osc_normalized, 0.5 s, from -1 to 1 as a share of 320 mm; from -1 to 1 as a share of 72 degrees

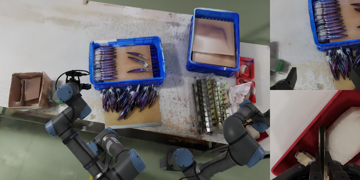R 293 -884 43, 0 0 -100, -95 31 0, 10. L 375 366 450, 52 3 -86, 2 -100 -2, 88. Camera -122 2 1629, 38 2 -93, 6 -100 0

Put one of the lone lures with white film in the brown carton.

[-0.001, 0.003, 0.059, 0.000, 0.000, 0.000, 0.20, 0.000, 0.000, 0.000, 0.000, 0.000, 0.000, -1.00]
